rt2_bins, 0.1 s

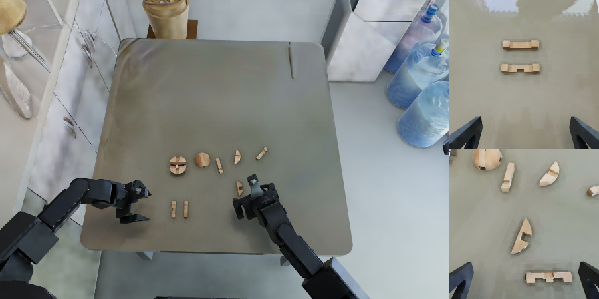R 470 -128 63, 61 35 -71, 47 -88 -3, 99. L 417 201 67, 3 -64 -77, -100 -5 0, 81. Camera 78 -49 1154, 45 0 -89, 3 -100 1

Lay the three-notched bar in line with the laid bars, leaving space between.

0 128 126 126 126 130 128 2 128 128 128 128 128 128 47
